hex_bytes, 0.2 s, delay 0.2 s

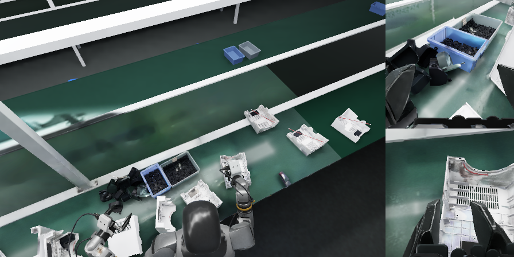R 173 1041 460, -20 61 77, 97 0 25, 31. L -330 987 241, 42 25 87, 91 -2 -42, 82. Camera 1154, -1 82 57, 100 2 0

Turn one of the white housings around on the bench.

8097E98617E07A880BA0C800800800800800800000
